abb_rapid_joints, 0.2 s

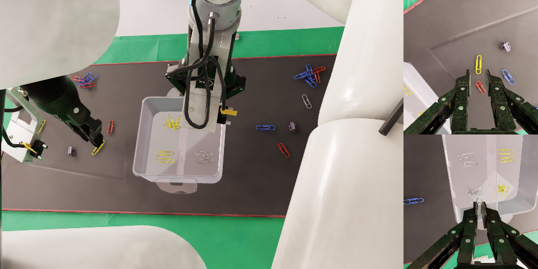R joints 120 -74 -92 65 -82 -74 -37, 425 -47 77, 1 23 -97, 10 97 23, 7. L joints -125 73 104 -77 85 78 62, 392 147 44, 0 -1 -100, 50 87 -1, 20. Camera 4 -205 865, 42 18 -89, 5 -98 -17
T_ROB_R: MoveAbsJ [119.9,-73.7,-91.6,65.4,-81.5,-74.4,-37.3], vmax, fine, tool0;
T_ROB_R: g_MoveTo 6.9;
T_ROB_L: MoveAbsJ [-125.3,73.3,104.4,-76.8,84.8,78.1,61.6], vmax, fine, tool0;
T_ROB_L: g_MoveTo 20.0;

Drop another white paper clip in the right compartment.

T_ROB_R: MoveAbsJ [119.1,-74.4,-91.5,64.2,-81.6,-73.8,-38.8], vmax, fine, tool0;
T_ROB_R: g_MoveTo 0.0;
T_ROB_L: MoveAbsJ [-124.8,73.4,104.8,-77.0,85.5,77.8,61.6], vmax, fine, tool0;
T_ROB_L: g_MoveTo 19.8;
